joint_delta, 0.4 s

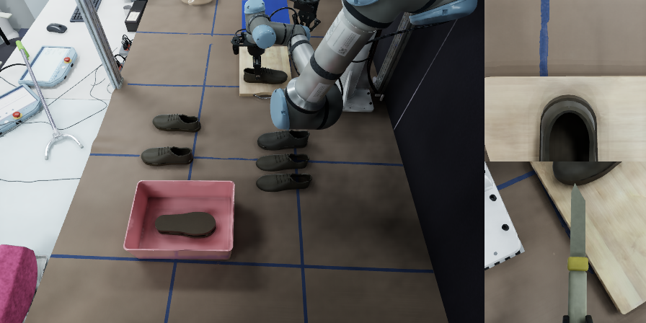R joints -1 -101 131 -62 81 28, 153 -251 102, 12 23 -97, 88 -47 0, 17. L joints -23 -144 -81 -89 -109 -77, 359 -39 58, -7 -1 -100, 4 -100 0, 80. Camera 382 1123 1031, 2 -57 -82, -100 -3 -1

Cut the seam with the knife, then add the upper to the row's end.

R500500500500500500483 L497498502501496502460
